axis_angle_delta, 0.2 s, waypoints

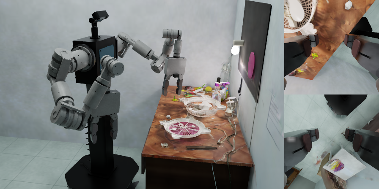R 269 -444 93, -10 2 -99, 68 73 -5, 101. L 469 278 137, -9 0 -100, -75 -65 7, 102. Camera 947 -1678 862, -32 88 -34, 94 34 0

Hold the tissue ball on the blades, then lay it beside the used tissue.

right rotation: 0.88 -0.33 -0.34 0.1
left position: 0.7 -10.5 -3.1; rotation: 0.03 -0.45 -0.89 6.7
